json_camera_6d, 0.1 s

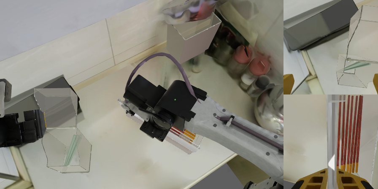R 41 84 671, -8 26 96, 53 -80 26, 5. L -288 67 526, -8 -3 100, 99 -13 8, 94. Camera 806, 0 -43 -91
{"right": {"position": [0.041, 0.084, 0.671], "rotation": [-0.841, -0.536, 0.072, 0.534, -0.804, 0.261], "gripper": 0.005}, "left": {"position": [-0.288, 0.067, 0.526], "rotation": [-0.130, -0.991, -0.045, 0.988, -0.133, 0.078], "gripper": 0.094}}

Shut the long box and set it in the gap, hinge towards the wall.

{"right": {"position": [0.035, 0.066, 0.671], "rotation": [-0.677, -0.723, 0.139, 0.731, -0.638, 0.242], "gripper": 0.000}, "left": {"position": [-0.288, 0.067, 0.526], "rotation": [-0.130, -0.990, -0.045, 0.988, -0.133, 0.078], "gripper": 0.094}}
